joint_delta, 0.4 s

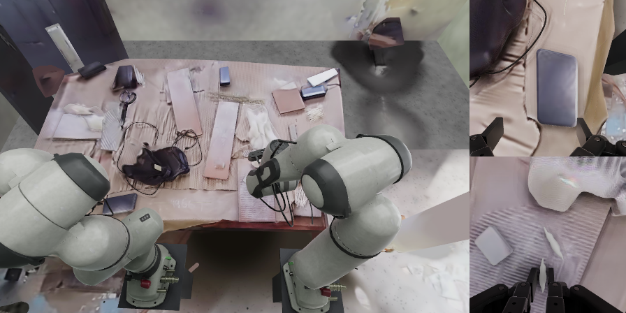R joints 30 5 -3 -161 12 171 -7, 354 -138 34, 8 5 -100, 36 -93 -2, 17. L joints 44 -14 6 -163 -19 144 143, 242 541 108, 11 -20 -97, -98 -20 -7, 88. Camera -145 -18 1109, 51 1 -86, 4 -100 1

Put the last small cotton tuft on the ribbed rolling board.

R501449487492458458530507 L500500500500500500500501
